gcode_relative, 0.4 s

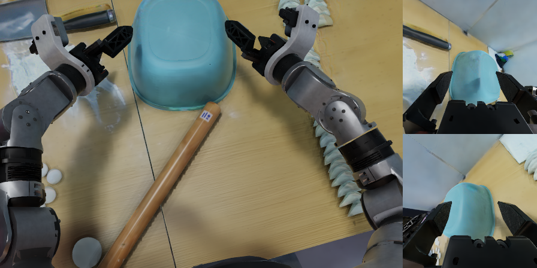R 417 -152 104, 86 27 -43, -13 -70 -71, 82. L 454 66 118, 65 -59 -49, -11 -70 71, 82. Camera 114 5 723, 24 -6 -97, -26 -97 0

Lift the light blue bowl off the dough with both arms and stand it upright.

T1 G91 G1 X6.0 Y11.6 Z-7.5 A-0.4 B0.0 C0.9 S82.2
T2 G91 G1 X0.9 Y-14.1 Z-12.1 A-0.3 B0.1 C1.0 S82.2
